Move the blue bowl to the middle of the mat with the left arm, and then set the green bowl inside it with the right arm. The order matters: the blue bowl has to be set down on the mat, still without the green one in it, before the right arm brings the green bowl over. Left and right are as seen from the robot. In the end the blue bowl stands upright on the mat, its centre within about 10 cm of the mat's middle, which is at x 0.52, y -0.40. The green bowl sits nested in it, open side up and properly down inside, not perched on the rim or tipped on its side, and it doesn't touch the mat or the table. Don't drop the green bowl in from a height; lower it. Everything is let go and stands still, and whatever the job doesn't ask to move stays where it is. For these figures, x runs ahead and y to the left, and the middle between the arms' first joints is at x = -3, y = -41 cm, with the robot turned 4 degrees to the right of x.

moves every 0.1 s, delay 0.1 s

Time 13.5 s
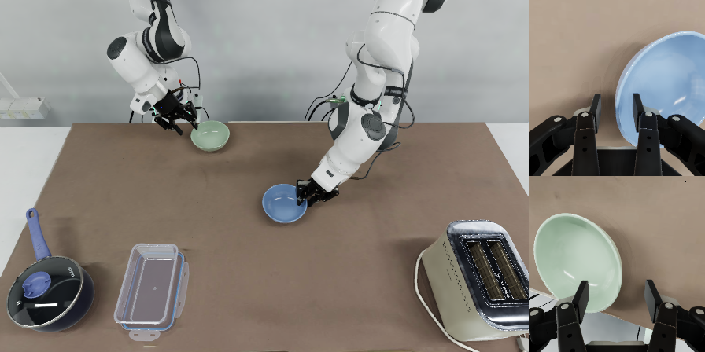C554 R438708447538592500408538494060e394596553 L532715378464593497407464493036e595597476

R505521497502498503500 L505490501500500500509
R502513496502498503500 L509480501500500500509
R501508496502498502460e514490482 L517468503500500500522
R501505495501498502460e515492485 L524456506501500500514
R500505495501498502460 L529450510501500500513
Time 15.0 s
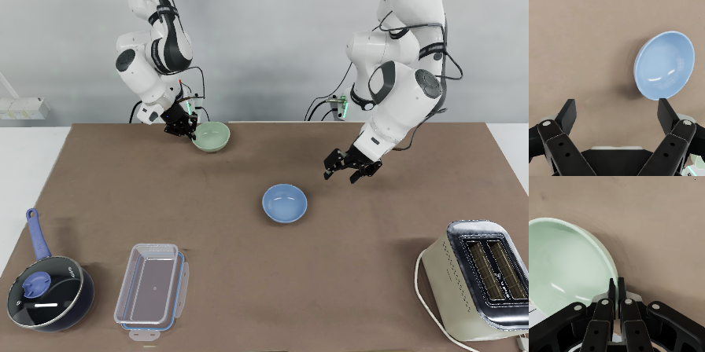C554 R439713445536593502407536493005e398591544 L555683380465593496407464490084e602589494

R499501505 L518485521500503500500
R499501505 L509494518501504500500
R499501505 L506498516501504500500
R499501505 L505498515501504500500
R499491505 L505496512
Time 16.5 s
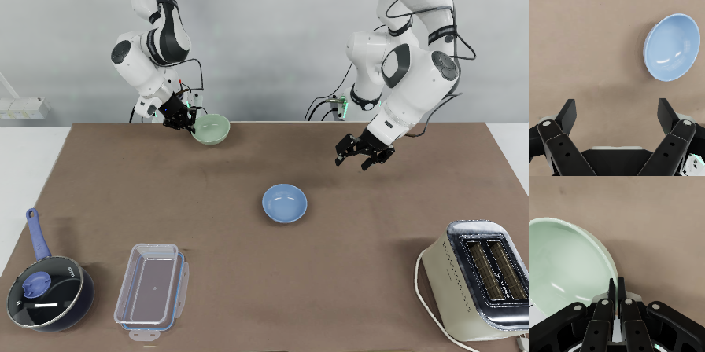C554 R440705446538592505408538492005e401594550 L560679386465594497407465493084e604587502

R496483499498502502495 L498501497
R495486500498502503495 L498501497
R495487500498502503495 L498501497
R495488500499502503495 L498501497
R495488500499502503495 L498501497
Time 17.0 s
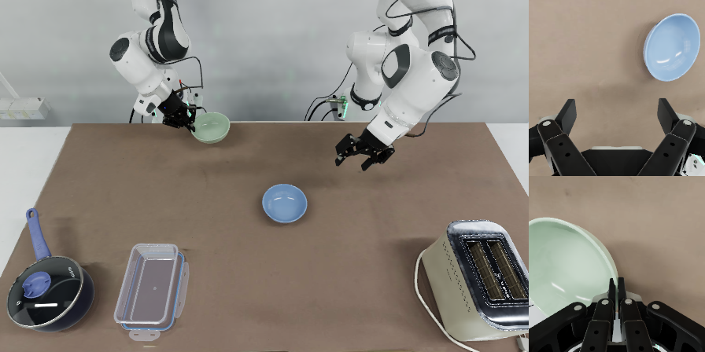C554 R440704446537593504408538492005e401595552 L560680386465594498407465493084e604587502

R497489500 L498500497
R498492500 L498499497
R499495500 L498498497
L498498497
L498499497
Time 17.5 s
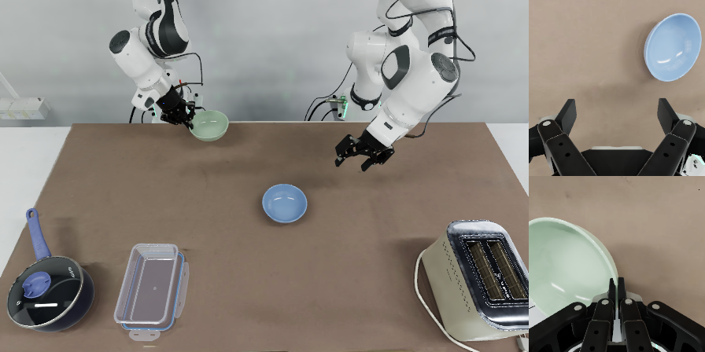C554 R439700446535594502407535493005e401597555 L560680386465594498407465493084e604587501

R500503500 L499499498
R500503501
R500503501
R500503501
R500503500
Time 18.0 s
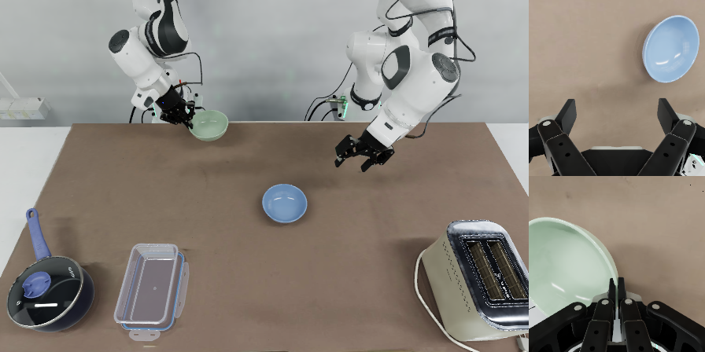C554 R439700446536593502407536493005e401597555 L560680385465594498407465493084e604587501

R501503500
R501502499
R501502499
R501501499
R501501499
R509498490
R517494481
R532489465
R544484451
R556483440
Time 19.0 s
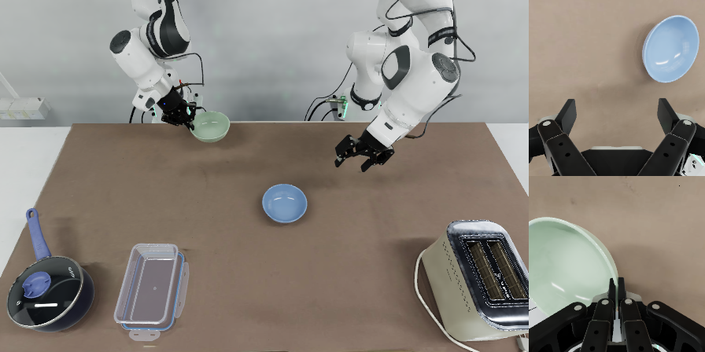C554 R443698441535594501407535491005e401593548 L560680385465594498407465493084e604587501

R564484434
R569487431503501498495
R571490430503501497495
R572492430503501497495
R572493430502501497495
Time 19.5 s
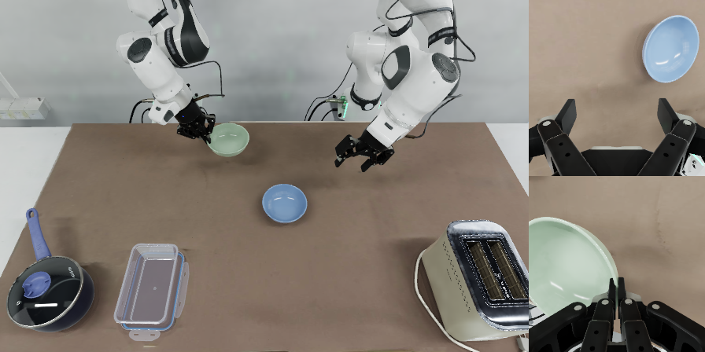C554 R462692418534594502406534491005e407586523 L560680385465594498407465493084e604587501

R571494431502501497495
R569496431
R566499434
R565502436
R561507442
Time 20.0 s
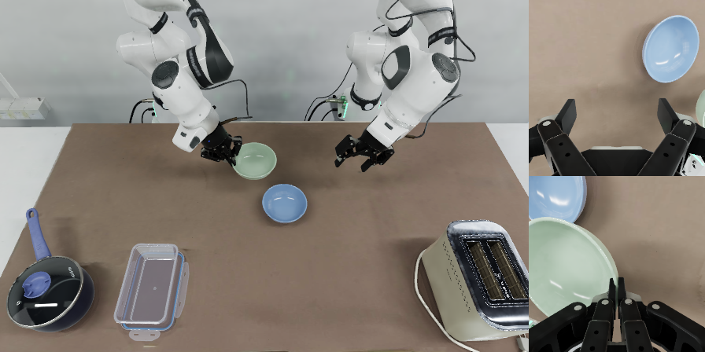C554 R482692395535594503407535492005e414587495 L560680385465594498407465493084e604587501

R558511446
R552518455
R547522461
R538524470
R532525477
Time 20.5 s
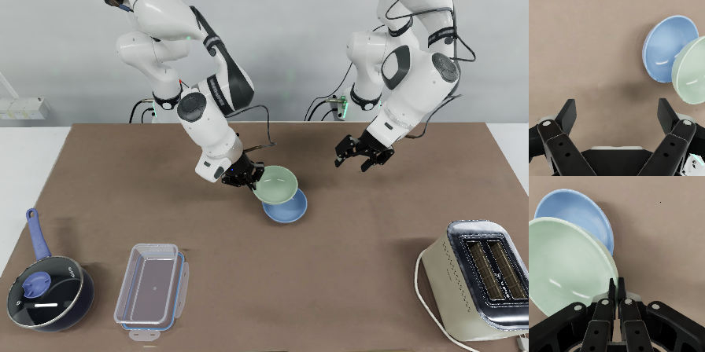C554 R496700380534594504407535492005e419595476 L560680385465594498407465493084e604587501

R525521485
R521517490
R518511494
R516506496
R515501497
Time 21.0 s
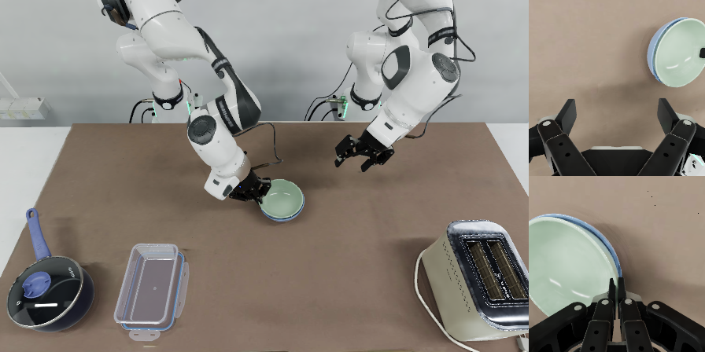C554 R499709376535594504407535492005e422600468 L560680385465594498407465493084e604587501

R514498498
R513498498
R513498498
R513498498
R513498498
R512498498
R510498499
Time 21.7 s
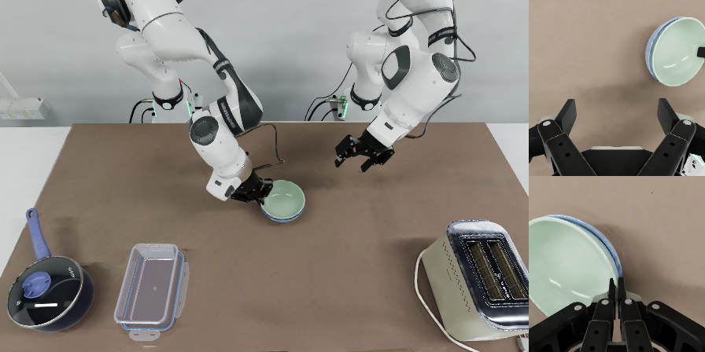C554 R501709376535593503407536492005e422600468 L560680385465594498407465493084e604587501

R506498499
R502499499
hold
hold
hold
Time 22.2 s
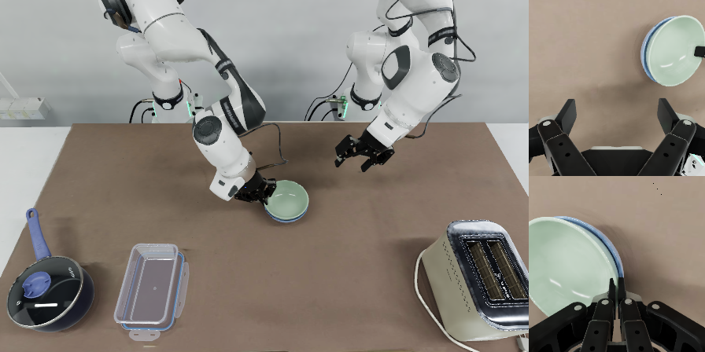C554 R503709376536593503407536492005e423601467 L560680385465594498407465493084e604587501

hold
R499500500500500500531
R499500500500500500531
R499500500500500500531
R499500501500500500520
R499500501500500500508
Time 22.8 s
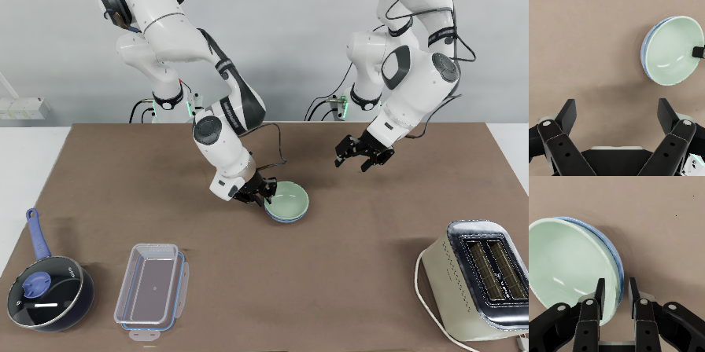C554 R503709376536593503407536492036e423601467 L560680385465594498407465493084e604587501

hold
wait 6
R495490501500500500509
R491481501500500500509
R480463501500500500522
R471446504500500501515
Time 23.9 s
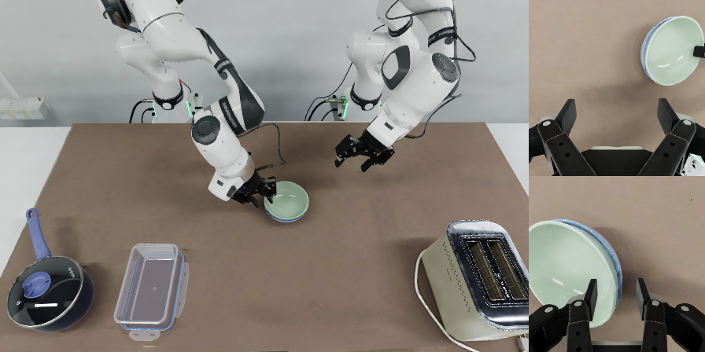C554 R501707374536593502407536493044e421599469 L560680385465594498407465493084e604587501

R460434508501499501527
R453428512501499501516
R448431515501498500525
R445438517500498500514
R451451518500497499515
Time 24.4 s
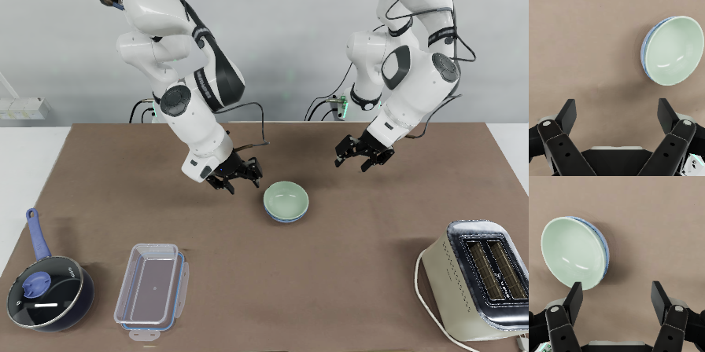C554 R485683374535594501406535495082e416593478 L560680385465594498407465493084e604587501

R459462519501497498505
R475477518501497498500
R489487516502498497500
R498494515502498497500
R501496514502497496500
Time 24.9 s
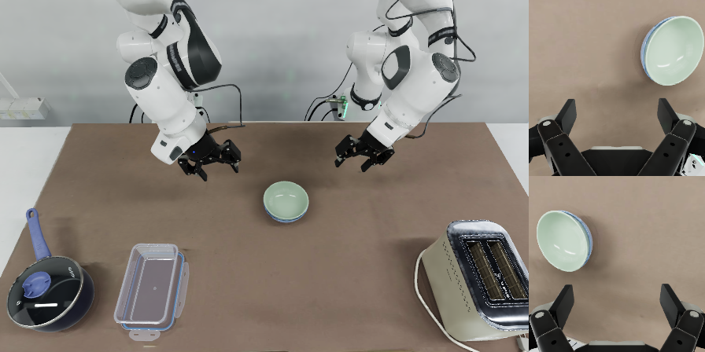C554 R474675375533594501406533494087e412589486 L560680385465594498407465493084e604587501

R502495513502497496500
R502494512501497496500
R501494510501498497500
R500494508
R500496505
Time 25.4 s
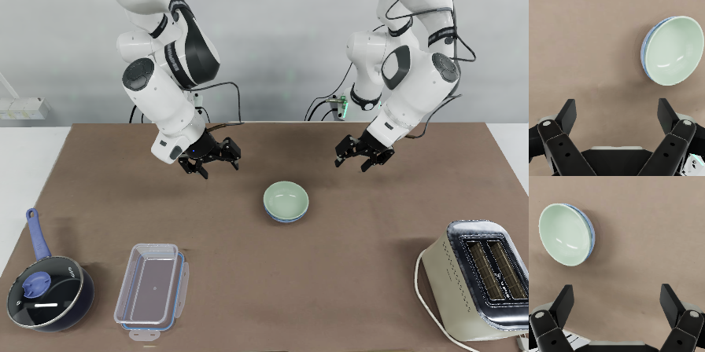C554 R475674378535593503407535493087e412589487 L560680385465594498407465493084e604587501

R501498503
R502501501
R502502499
R501502498
R501501497
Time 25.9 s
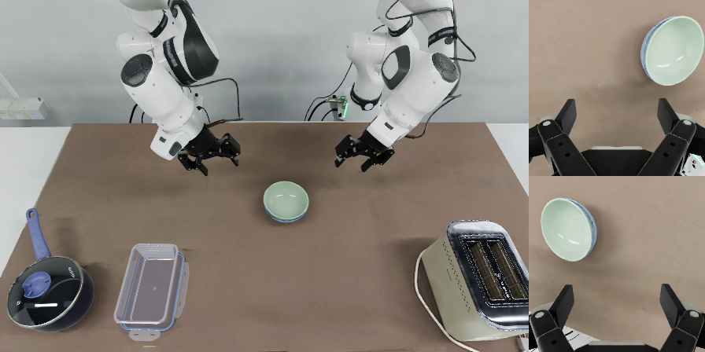C554 R475673379536593503407536492087e412589488 L560679385465594498407465493084e604587501

R500501497
R501501497
R501501497
R501501497
R501501497
R501501497
R501501497
R501501497
R501501497
R501501497
R501500497
R501500497
R501499498
R501499498
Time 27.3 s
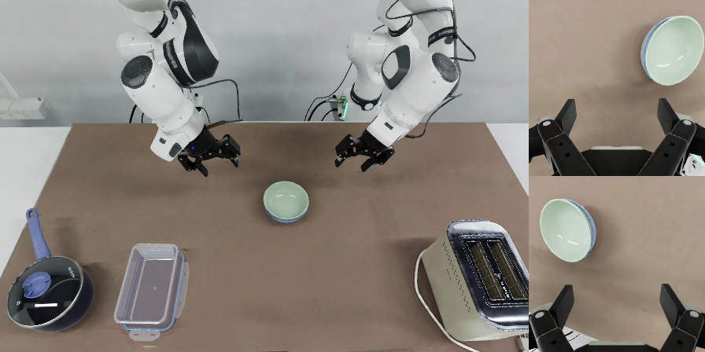C554 R475674379536593503407536493087e412589488 L560679385465594498407465493084e604587501

hold
hold
hold
hold
hold
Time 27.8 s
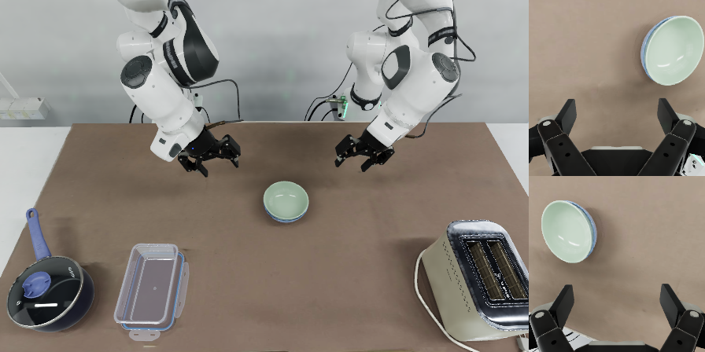C554 R475674378536593503407536493087e412589487 L560679385465594498407465493084e604587501

hold
hold
hold
hold
hold
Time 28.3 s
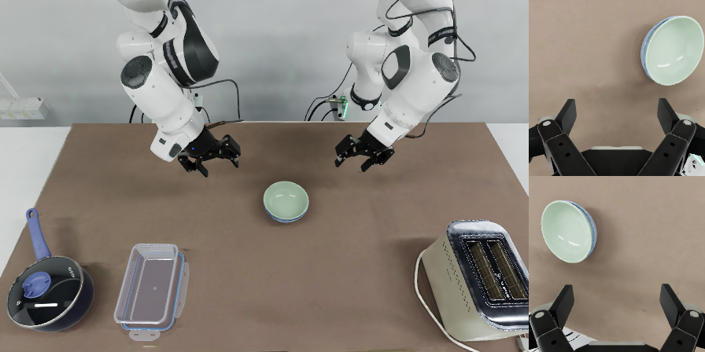C554 R475674378536593503407536493087e412589487 L560679385465594498407465493084e604587501

hold
hold
hold
hold
hold
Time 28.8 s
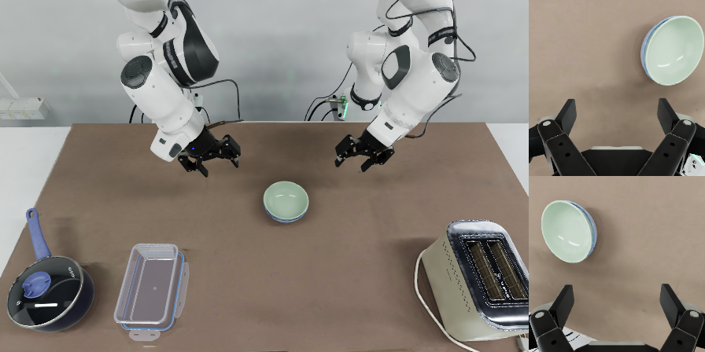C554 R475674378536593503407536493087e412589487 L560679385465594498407465493084e604587501

done
